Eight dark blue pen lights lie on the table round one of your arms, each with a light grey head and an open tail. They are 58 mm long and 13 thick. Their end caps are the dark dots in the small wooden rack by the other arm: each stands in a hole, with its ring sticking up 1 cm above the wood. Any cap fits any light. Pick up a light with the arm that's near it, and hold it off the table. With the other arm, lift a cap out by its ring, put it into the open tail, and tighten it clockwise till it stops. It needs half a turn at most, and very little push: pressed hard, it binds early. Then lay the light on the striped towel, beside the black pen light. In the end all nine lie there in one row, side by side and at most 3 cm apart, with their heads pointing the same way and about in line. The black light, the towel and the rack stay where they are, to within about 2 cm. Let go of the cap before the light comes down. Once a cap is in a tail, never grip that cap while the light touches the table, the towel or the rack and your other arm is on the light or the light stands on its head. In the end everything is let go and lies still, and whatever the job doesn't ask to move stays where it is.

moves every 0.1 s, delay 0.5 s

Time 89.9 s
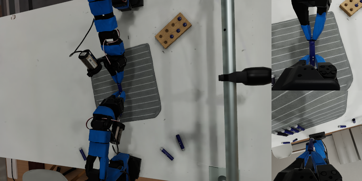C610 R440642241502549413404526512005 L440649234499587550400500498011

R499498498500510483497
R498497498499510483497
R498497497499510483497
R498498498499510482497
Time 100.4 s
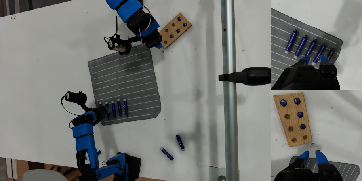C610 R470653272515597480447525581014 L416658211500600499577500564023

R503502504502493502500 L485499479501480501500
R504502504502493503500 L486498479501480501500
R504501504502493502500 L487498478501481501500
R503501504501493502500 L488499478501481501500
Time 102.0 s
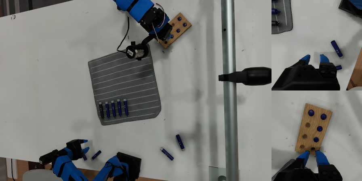C610 R475656280505600495415507551014 L398657176500600500473500596023

R503503501501496501500 L503501488500488501500
R503503499 L502504494500493501500
R503503498 L501507496500495501500
R503502497499500498500 L501508497500495500500
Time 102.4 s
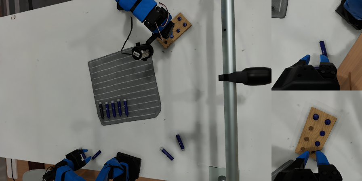C610 R476657282502600498409503542014 L400657167500600500447500585023

R503501497 L500507497500495500500
R503502498499500498500 L502507497500496499500
R504502497 L502507497500496499500
R504502497498499498500 L501507497500496499500
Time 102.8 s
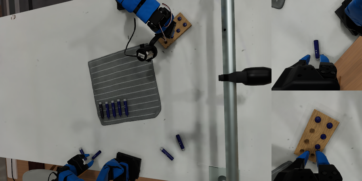C610 R476659283499600501407499537014 L401659163500600500435500576023

R503501498 L501504498
R502500498 L501502499
R502500498
R502500498
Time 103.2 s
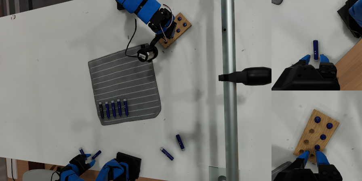C610 R477660283499600501407499537014 L401661162499600500431499572023

R502500499
hold
hold
hold
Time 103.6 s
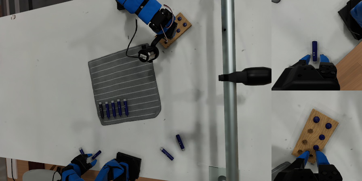C610 R477660283500600500407500536014 L402663162500600500429500571023

hold
hold
R501504499 L500504500
R503507498 L500509500
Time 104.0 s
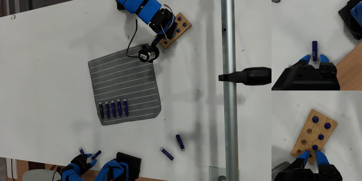C610 R478660282501600499407501536014 L402663162500600500429500570023

R503509499 L502510500
R503508500500499500500 L502509500
R503506499 L501508500
R503505499 L501507500
R502503500 L501504500
R501501500 L500502500
R501501499500500500487 L500502500500500500476
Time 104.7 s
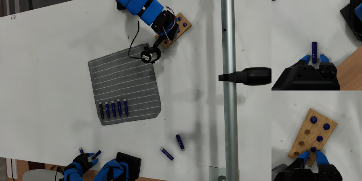C610 R479663282501600499407501536014 L402666161499600500429500570023

R501501500500500500487 L501502500500500499476
R500500500500500500494 L502501500500501499487
L502501500500501499489
L502501501500501499489
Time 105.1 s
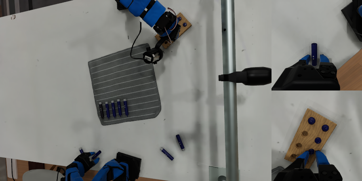C610 R479664282501600499406501535014 L402668161499600500429500570023

L501501501500501499489
R500498500 L500493501500508500490
R501495500499500499497 L499486502500515501490
R500492500498500498497 L498483501500515503490
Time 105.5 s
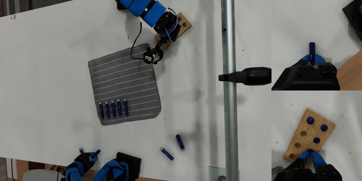C610 R480664282501600499406502535005 L401668161498600500428499569011

R500489500497500496497 L496483501500514505490
R499486500497498497497 L496484501500513505490
R498487502499496500497 L496483501500513504490
R497486499499496499497 L495488501500532504490
R496485495498496498497 L495494501499550504490
R496487492496496496497 L497497501499552502490
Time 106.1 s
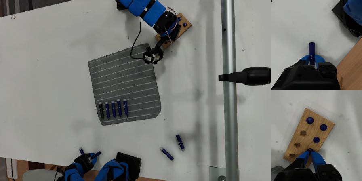C610 R480664281502600498406503535005 L403665161501600500438500579011

R496489489494497495497 L498497501499551501490
R494492489493498495497 L498497501499551502490
R492493489494499496497 L498497501499551502490
R492494489494499496497 L499498500499550501490
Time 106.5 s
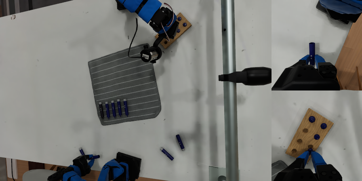C610 R480659282505600495405507529005 L402660161497600500475499597011

R492494489493499496497 L499498500499550502490
R492494489493499496497 L499497500499549502490
R491493489492499496497 L498497500499548502490
R491493489492499497497 L498497499499548501490
